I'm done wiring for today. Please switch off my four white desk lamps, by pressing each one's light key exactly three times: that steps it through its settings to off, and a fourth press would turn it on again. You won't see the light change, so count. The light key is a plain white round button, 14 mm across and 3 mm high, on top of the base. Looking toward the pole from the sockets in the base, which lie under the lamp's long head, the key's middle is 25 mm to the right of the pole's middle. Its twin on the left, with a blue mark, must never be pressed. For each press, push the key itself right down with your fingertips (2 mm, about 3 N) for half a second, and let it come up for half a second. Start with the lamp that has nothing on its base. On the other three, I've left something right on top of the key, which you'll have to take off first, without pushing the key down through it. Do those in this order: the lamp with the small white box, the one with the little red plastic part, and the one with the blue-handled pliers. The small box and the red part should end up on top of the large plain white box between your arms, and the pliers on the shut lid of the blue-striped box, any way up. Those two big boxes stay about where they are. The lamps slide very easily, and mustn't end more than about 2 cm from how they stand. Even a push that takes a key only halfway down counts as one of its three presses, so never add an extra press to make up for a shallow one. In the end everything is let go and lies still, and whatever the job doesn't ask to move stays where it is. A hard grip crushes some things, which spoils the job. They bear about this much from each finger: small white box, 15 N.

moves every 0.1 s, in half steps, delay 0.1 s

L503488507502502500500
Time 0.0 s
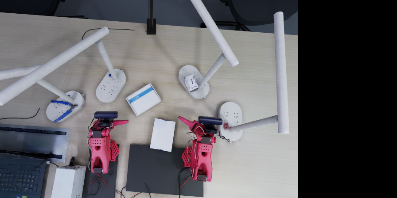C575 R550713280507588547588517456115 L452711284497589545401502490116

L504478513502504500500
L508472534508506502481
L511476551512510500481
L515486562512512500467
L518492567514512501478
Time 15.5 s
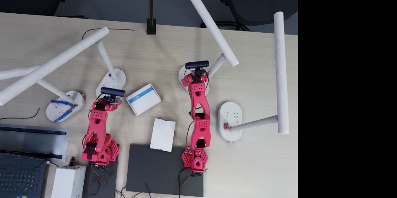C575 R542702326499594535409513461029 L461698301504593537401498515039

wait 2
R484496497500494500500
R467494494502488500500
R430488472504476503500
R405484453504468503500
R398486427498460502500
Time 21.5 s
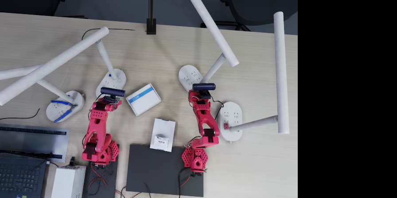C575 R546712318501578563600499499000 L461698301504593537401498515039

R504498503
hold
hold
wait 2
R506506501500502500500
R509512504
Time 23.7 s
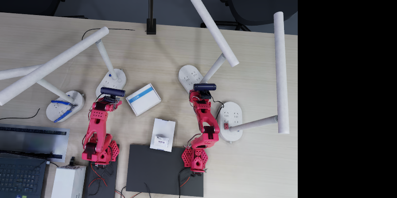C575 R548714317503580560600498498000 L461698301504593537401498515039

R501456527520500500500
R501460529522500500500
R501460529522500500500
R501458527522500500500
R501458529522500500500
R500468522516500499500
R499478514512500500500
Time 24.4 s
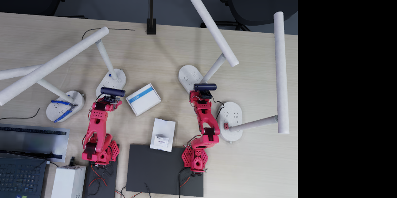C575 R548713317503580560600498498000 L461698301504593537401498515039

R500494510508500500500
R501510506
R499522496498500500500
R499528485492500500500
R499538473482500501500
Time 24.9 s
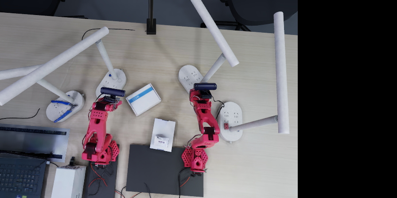C575 R548713318503578563600498498000 L461698301504593537401498515039

R499552461471500501500
R500542467477500502500
R499532475482500501500
R498530477484500501500
R499530475484500501500
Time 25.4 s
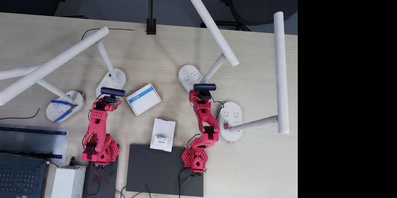C575 R548714318503578563600498498000 L461698301504593537401498515039

R499530475482500501500
R499530475482500501500
R500526480485500501500
R499522482487500502500
R500476508506500499500
R501430535525500499500
R501440529520500500500
R499454524520500500500
R501458527520500500500
R501460527520500500500
R501458527522500500500
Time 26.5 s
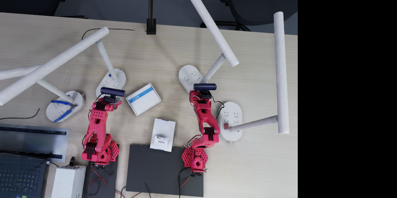C575 R548714317503581559600498498000 L461698301504593537401498515039

R501458527523500498500
R500466522518500499500
R499478514512500500500
R500496508508500500500
R501510506
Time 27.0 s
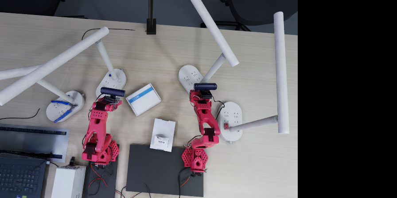C575 R548712318503578562600498498000 L461698301504593537401498515039

R499522496498500500500
R499528485492500500500
R499538473482500501500
R499550463471500501500
R500542469477500502500
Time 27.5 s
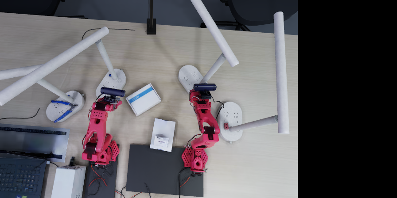C575 R548714318503578563600498498000 L461698301504593537401498515039

R499532475482500501500
R499530475484500501500
R499530475484500501500
R500530478484500501500
R500530478484500501500
R500526480485500501500
R499522482487500502500
R500474508506500499500
R501424535525500499500
R501438527520500500500
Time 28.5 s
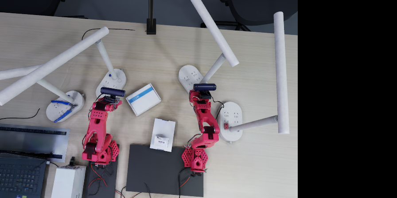C575 R548714317503581559600498498000 L461698301504593537401498515039

R501454525520500500500
R501458527523500498500
R501458527523500498500
R501458527523500498500
R501458527520500500500
R501470518515500499500
R500480512510500500500
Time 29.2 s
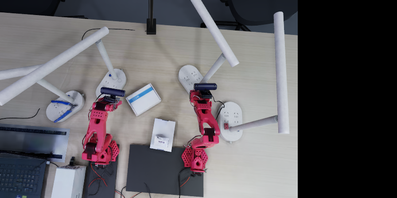C575 R548712318503579561600498498000 L461698301504593537401498515039

R500488508506500499500
R499492506
R500496502
hold
hold
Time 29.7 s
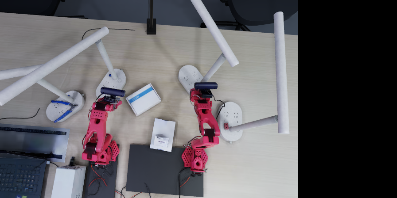C575 R548710318503578563600498498000 L461698301504593537401498515039

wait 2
R505496485500502500500
R512492472498506502500
R536492450502520502507
R556490433507532503507
R572496414510542502511
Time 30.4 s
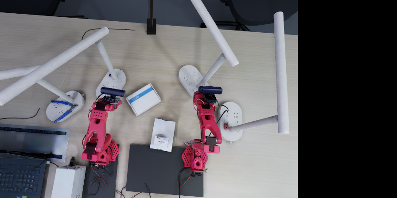C575 R555706310510574566599498487003 L461698301504593537401498515039

R573502406513548498508
R567510397508554502512
R561510394502558502509
R555514396491560504513
R551516402486562508509
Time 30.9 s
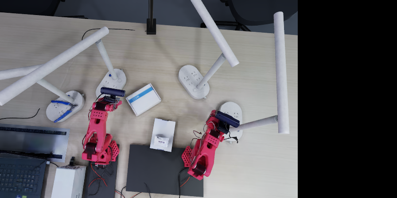C575 R572705288540568561584499446018 L461698301504593537401498515039

R539522426486550510509
R529530446488536512505
R518534469490522510500
R511534486495512507500
R503522494497504504500
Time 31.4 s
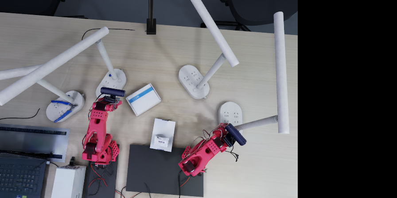C575 R582711273553576538559499419027 L461698301504593537401498515039

R499512496
R496506497
R496504497
R498504498
R498504500
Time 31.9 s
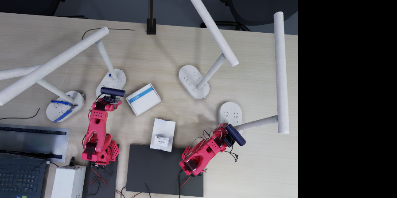C575 R582712273553576537558499419027 L461698301504593537401498515039

R498504498
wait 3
R495506507500494500500
R491510513500490500500
R489508514500488500500
R489502516500486500500
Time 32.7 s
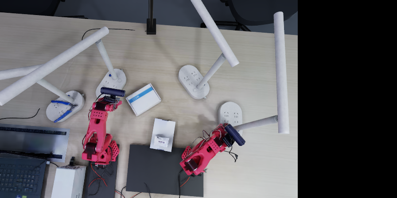C575 R581714274552577538560499420027 L461698301504593537401498515039

R488502518500486498500
R488502518500486498500
R489504516500486498500
R489502514500488498500
R492500511500492500500
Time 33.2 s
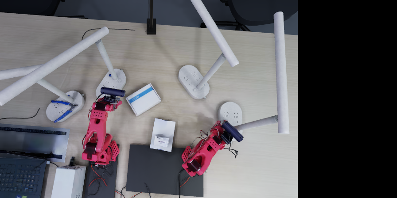C575 R579714278549575544568499426027 L461698301504593537401498515039

R500492508503496496500
R508484502503502496500
R511478496503506496500
R518478501503506494500
R529476508505508493500
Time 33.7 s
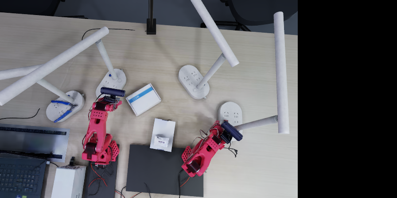C575 R579712278549575544567499426027 L461698301504593537401498515039

R529484510505506495500
R524486511505504493500
R515492509
R507492505
R504494503
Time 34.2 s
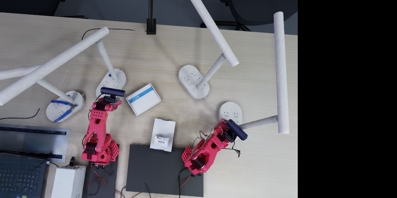C575 R583711279552573544565499424027 L461698301504593537401498515039

R504494503
R504496503
R504494503
R504496503
hold
hold
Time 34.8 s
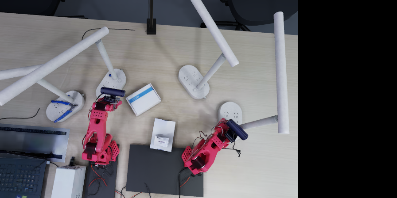C575 R584710279553573544565499424027 L461698301504593537401498515039

hold
R499502494492494500510
R496508487482490501510
R496516491487494502507
R495522495
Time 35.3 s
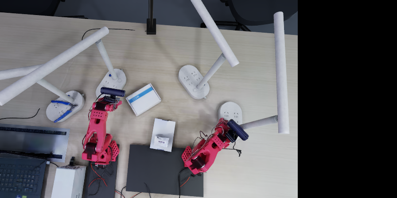C575 R584711278552574542568494427036 L461698301504593537401498515039

R494522499500498502500
R492520500
R487516502497496506495
R485512501495494505495
R488508500497496504489
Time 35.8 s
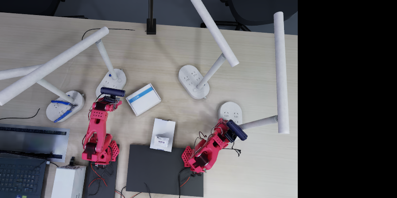C575 R584713279552574542568494427035 L461698301504593537401498515039

R490508500497496504489
R492508500497496504489
R494504501498498502489
R494504501498498502489
R494504501500498502490
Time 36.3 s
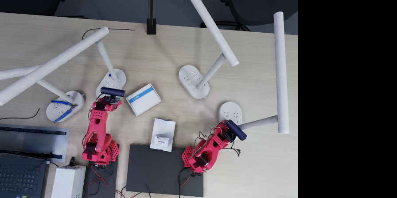C575 R583714279551575542569494428018 L461698301504593537401498515039

R496502499500498502491
R496504499498500502492
R496504499500500502495
R498502500500500500495
R500484502500498500505
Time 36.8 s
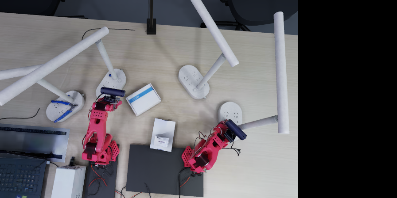C575 R583714279551575542569494428017 L461698301504593537401498515039

R499468506500496498500
R500460508503496496500
R502458511505496495500
R503474507
R503486505
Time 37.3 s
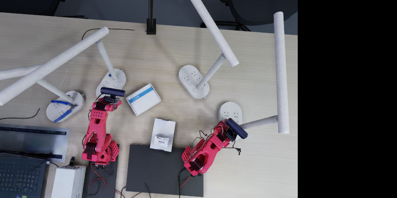C575 R581709279548577543572494431017 L461698301504593537401498515039

R504492503
R504494503
R504492503
R504492503
R504494501
hold
